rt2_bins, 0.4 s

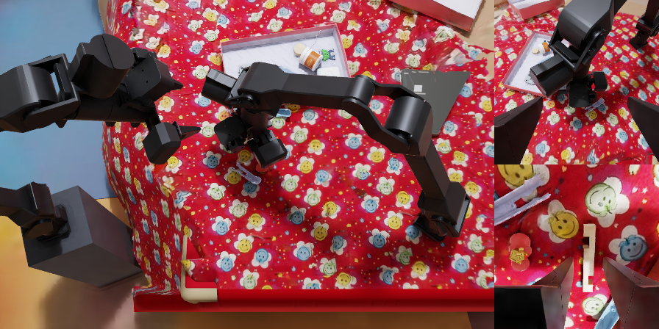R 193 -27 30, 6 4 -100, 88 46 7, 29. L 131 87 285, 27 -70 -66, -93 -38 2, 86. Camera -217 -28 934, 35 2 -94, 0 -100 -2

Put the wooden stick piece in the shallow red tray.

0 128 128 125 127 128 129 255 128 128 128 128 128 128 0
